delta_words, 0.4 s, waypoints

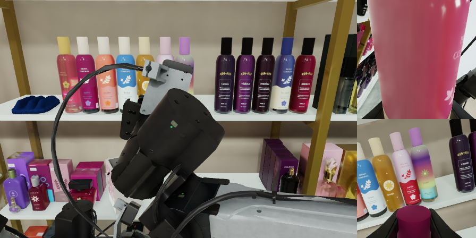R -23 106 408, 11 -21 97, 97 24 -6, 25. L -33 416 380, 100 5 5, 7 -53 -85, 46. Camera 498, 0 32 95, 100 0 0

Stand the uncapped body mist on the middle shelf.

R right 26 down 27 near 6 tipnear 6 ccw 11 tipright 6 close 25 L right 59 up 9 away 57 tipaway 9 ccw 5 close 45
